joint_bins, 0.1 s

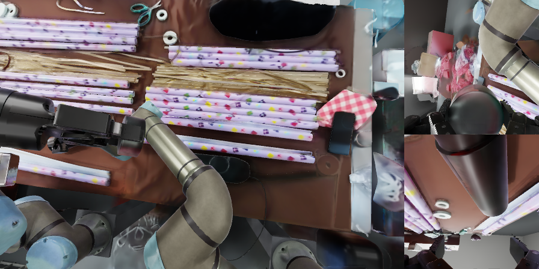R joints 142 -25 53 -171 -54 -26, 366 551 123, -7 87 -49, -99 -11 -4, 87. L joints 57 -109 109 -134 -136 -59, 346 87 508, 0 -86 -52, -13 51 -85, 67. Camera 317 -54 838, 14 7 -99, 11 -99 -5

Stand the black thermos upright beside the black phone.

129 126 123 148 119 116 254 128 128 128 128 128 128 78
